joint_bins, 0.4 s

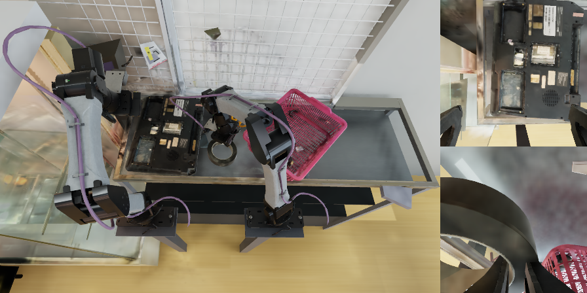R joints 33 114 85 -72 4 -25, 279 -62 72, -12 -17 -98, 85 -53 -1, 11. L joints 12 74 91 -80 6 11, 273 269 301, 46 -2 -89, -1 -100 1, 90. Camera -175 -19 896, 47 -1 -88, 1 -100 2

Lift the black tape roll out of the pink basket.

128 132 118 142 129 128 0 128 128 128 128 128 128 255
